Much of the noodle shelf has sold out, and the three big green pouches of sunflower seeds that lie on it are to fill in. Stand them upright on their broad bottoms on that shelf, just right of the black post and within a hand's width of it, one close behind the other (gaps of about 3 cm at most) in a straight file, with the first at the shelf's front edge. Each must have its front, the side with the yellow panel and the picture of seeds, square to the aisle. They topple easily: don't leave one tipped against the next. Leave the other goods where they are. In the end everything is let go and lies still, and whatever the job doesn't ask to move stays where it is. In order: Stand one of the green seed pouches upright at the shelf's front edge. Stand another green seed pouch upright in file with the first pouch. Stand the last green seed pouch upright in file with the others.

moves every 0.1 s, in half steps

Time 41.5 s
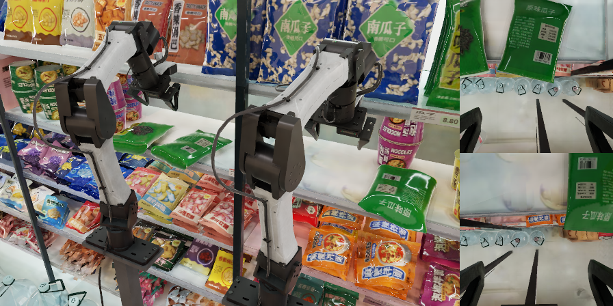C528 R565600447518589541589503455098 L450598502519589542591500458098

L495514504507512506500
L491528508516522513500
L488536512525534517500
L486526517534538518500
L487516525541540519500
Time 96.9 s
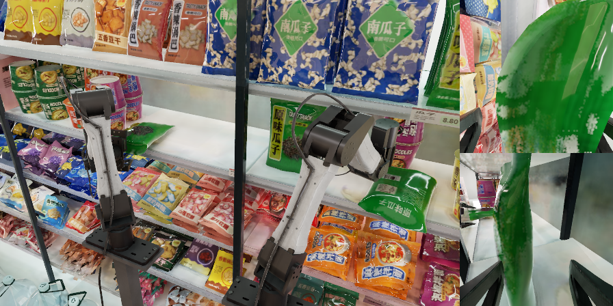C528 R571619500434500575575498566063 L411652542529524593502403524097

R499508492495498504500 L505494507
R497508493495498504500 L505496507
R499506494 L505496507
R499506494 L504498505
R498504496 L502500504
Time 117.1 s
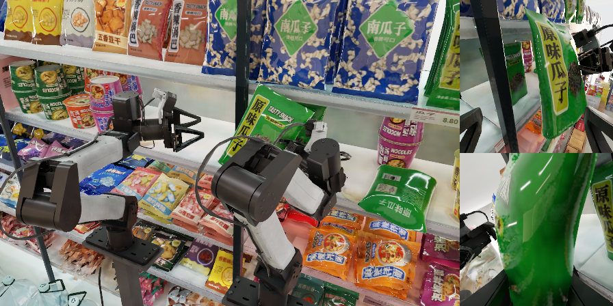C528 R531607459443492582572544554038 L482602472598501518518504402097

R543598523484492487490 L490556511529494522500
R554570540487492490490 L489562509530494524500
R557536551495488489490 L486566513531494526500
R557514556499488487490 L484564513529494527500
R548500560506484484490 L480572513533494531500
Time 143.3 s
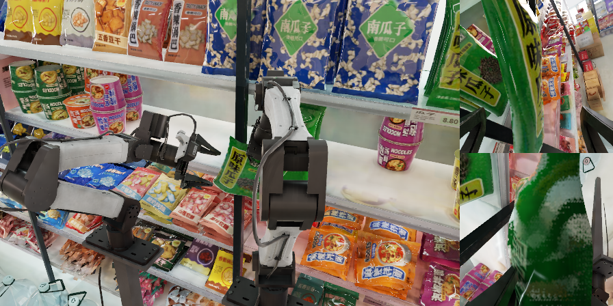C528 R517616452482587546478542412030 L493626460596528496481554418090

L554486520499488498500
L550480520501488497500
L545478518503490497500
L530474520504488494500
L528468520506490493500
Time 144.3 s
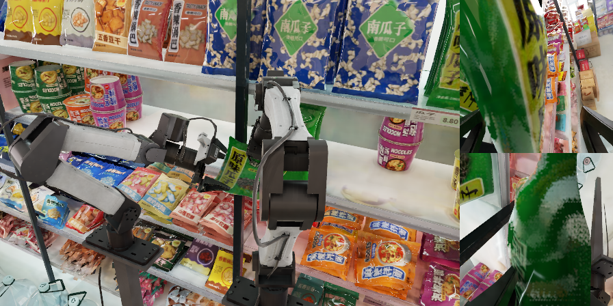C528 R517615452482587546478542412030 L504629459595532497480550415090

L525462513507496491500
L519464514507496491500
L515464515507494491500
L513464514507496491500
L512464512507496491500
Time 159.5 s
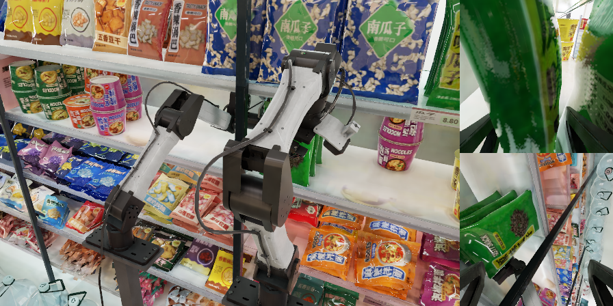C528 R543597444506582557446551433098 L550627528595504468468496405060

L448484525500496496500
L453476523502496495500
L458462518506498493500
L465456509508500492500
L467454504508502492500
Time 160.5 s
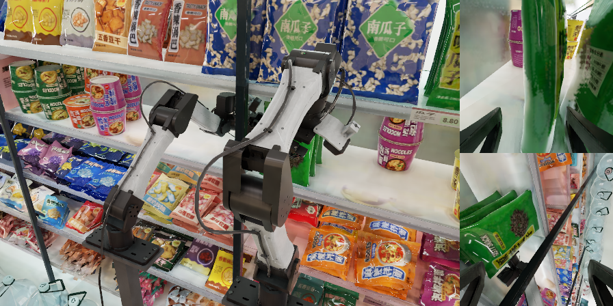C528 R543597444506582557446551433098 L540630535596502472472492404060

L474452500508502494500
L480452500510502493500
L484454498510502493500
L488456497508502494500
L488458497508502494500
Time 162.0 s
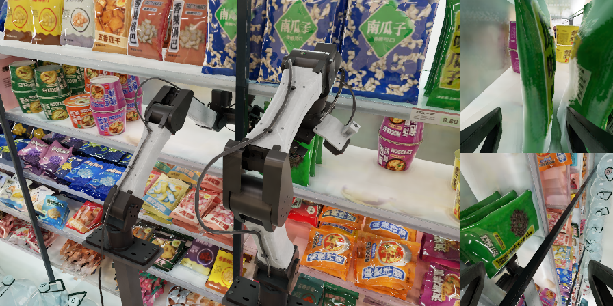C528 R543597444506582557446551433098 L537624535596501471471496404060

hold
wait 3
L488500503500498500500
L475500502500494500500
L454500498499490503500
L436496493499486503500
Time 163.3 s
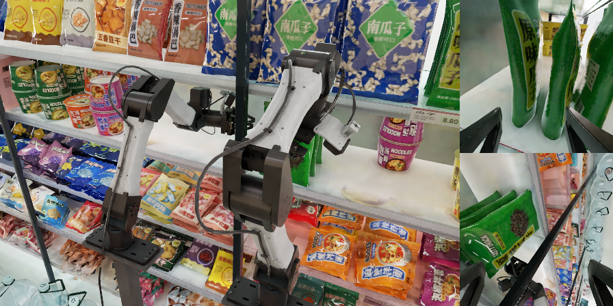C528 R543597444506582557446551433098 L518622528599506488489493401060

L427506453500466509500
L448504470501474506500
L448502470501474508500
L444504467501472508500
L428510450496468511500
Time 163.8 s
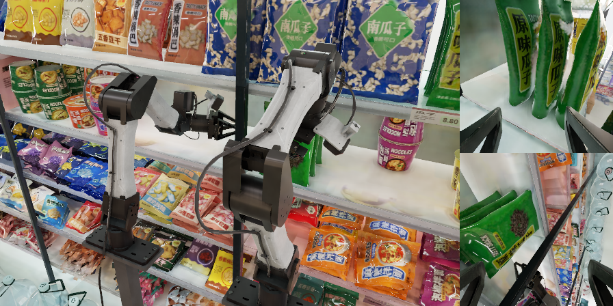C528 R543597444506582557446551433098 L507622518599511505506492400060

L445504465499474507500
L447496468501472506500
L444498467499470507500
L433502455494466507500
L419476450496458506500
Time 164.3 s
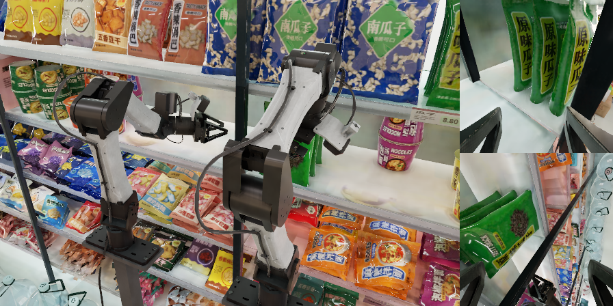C528 R543597444506582557446551433098 L495618509596514523524495403060

L413462446496452506500
L409456446493446503500
L408464448487444501500
L435500471479458502500
L463532496475474502500
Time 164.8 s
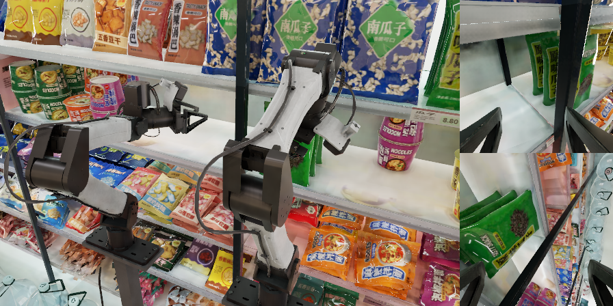C528 R543597444506582557446551433098 L480601497587509549549504413060

L485552511473486503500
L492554517476490504500
L493538509484494503500
L494526507489496500500
L495520504491496500500
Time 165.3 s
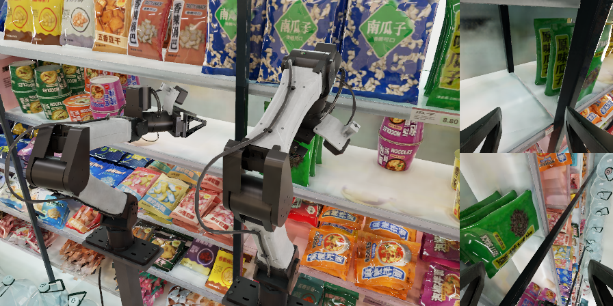C528 R543597444506582557446551433098 L479607499584516552553496415060

L499514503
L501504502
hold
hold
hold
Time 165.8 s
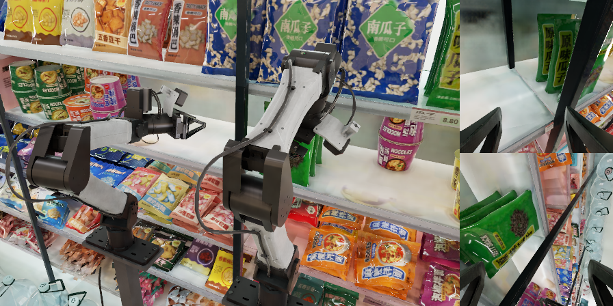C528 R543597444506582557446551433098 L478609499583517553555494416060

L502496499
L502496499
hold
hold
hold
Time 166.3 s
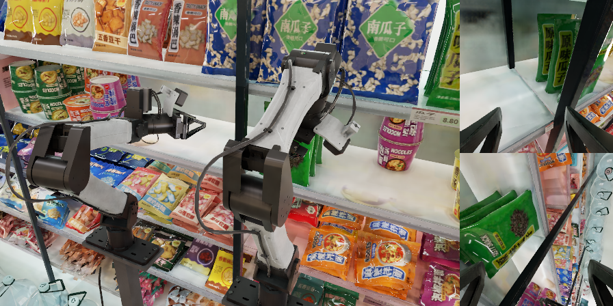C528 R543597444506582557446551433098 L478609499583517553555494416060

hold
hold
hold
hold
hold
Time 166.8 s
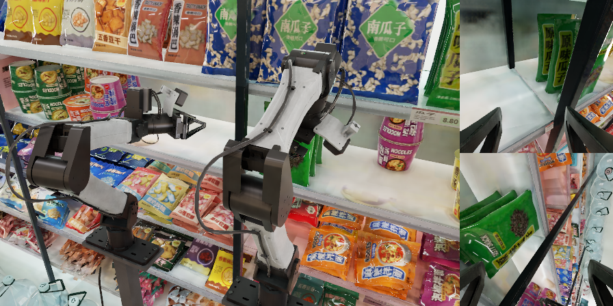C528 R543597444506582557446551433098 L478609499583517553555494416060

done
